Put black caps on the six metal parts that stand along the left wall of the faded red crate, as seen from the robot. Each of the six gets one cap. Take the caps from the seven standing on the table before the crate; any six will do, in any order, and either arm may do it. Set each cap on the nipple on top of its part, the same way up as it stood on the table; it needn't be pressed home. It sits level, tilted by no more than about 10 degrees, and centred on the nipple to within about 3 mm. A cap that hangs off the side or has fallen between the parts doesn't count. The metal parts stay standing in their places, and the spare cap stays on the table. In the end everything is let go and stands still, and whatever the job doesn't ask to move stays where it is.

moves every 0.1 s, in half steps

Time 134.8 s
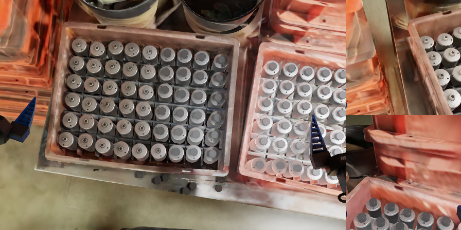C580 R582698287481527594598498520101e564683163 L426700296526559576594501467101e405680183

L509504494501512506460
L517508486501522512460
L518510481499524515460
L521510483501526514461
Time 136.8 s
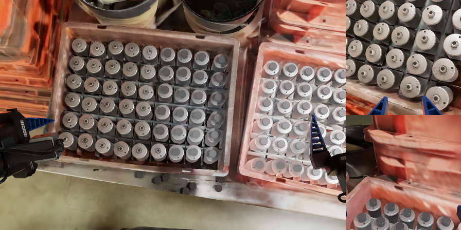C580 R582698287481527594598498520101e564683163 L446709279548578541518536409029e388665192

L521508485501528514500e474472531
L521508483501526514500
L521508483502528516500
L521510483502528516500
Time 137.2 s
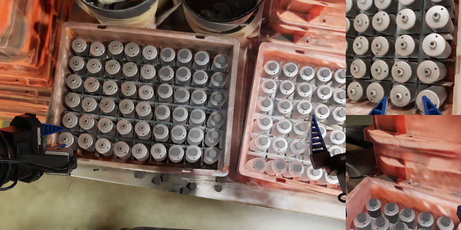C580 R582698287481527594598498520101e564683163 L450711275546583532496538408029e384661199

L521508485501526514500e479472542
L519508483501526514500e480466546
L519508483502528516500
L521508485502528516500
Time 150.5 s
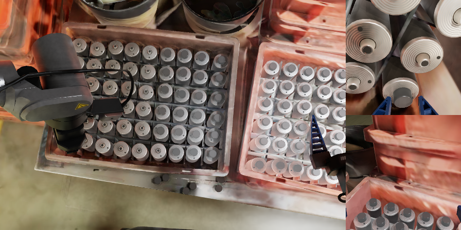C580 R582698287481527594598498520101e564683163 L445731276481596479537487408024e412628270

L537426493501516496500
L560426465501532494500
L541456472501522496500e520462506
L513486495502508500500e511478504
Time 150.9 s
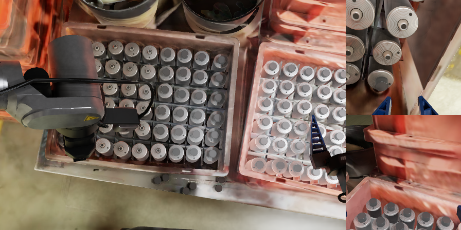C580 R582698287481527594598498520101e564683163 L453718273481597482523487404023e414620270

L496498501
hold
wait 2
L502500500500506500500e500500500
L511506493499528496500e507504504
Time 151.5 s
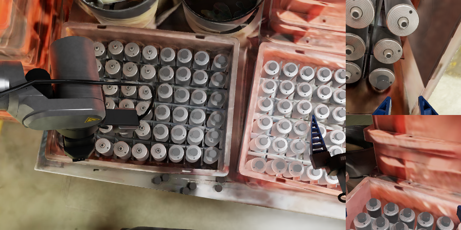C580 R582698287481527594598498520101e564683163 L453719273480597483518487402023e415619271

L525512484498554492500e516508508
L539516474498576490500e526514512
L552516467499594488500e532518515
L564516458498604484500e537520516
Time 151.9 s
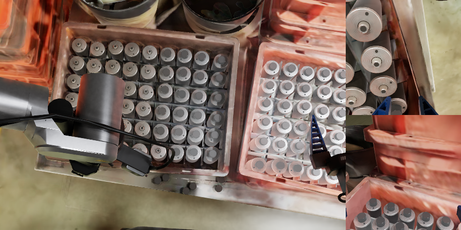C580 R582698287481527594598498520101e564683163 L460721269480598493467487406023e420622273

L570514450496606482500e538520513
L573508445498604482500e540520513
L571502444500596484500e537520510
L563498446500582484500e533518509
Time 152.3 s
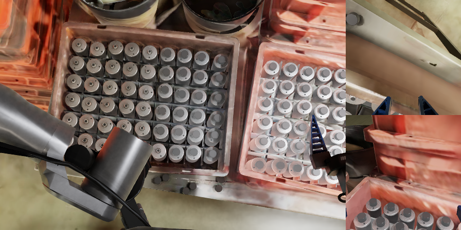C580 R582698287481527594598498520101e564683163 L476723258493600504407495463023e428626276

L548498453499562488500e524514505
L530498470498536492500e515510503
L511498487499514496500e504504501
L503498497
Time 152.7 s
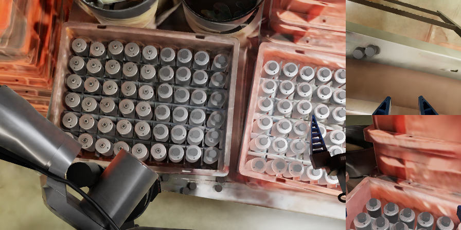C580 R582698287481527594598498520101e564683163 L481723253499600505401500485023e431628276

hold
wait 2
L507512502502504500500e506512501
L518542508504516501500e521540503
L530578507509530502500e537574501
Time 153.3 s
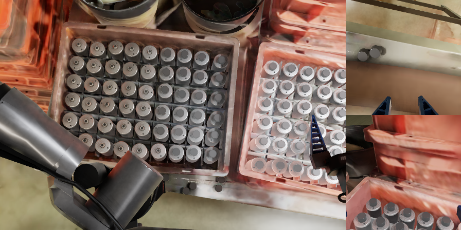C580 R582698287481527594598498520101e564683163 L485728255500600509400501494023e434633276

L539600501513538501500e548594493
L543600490513540501500e548598484
L539584484511536502500e540584480
L527554483506524501500e527554483
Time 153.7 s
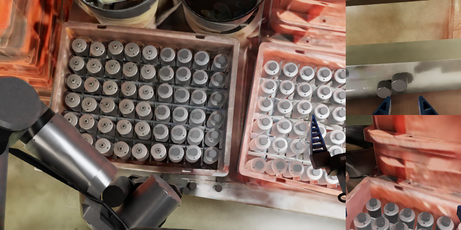C580 R582698287481527594598498520101e564683163 L494746254504598517402500521023e443650274

L508522490502510500500e510522491
L500506498
hold
hold
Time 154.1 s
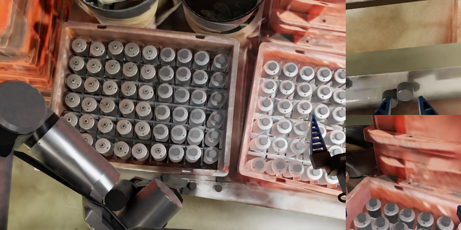C580 R582698287481527594598498520101e564683163 L494748253504598517403500523023e444652273

hold
L500504500500500500505
L500508500500500500505
L500510500
L500510500
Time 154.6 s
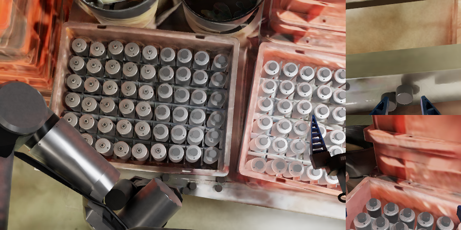C580 R582698287481527594598498520101e564683163 L494749254504598518403500523028e443653273

L500508500
L500508500
L502508500
L502508500
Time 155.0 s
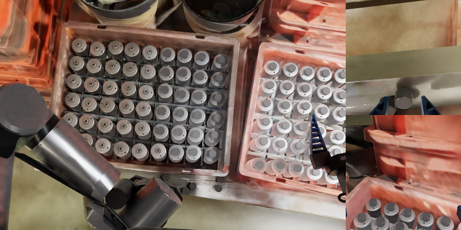C580 R582698287481527594598498520101e564683163 L494751254504598518403500523028e443653272

L502510500
L500510500
L500510500
L502510500
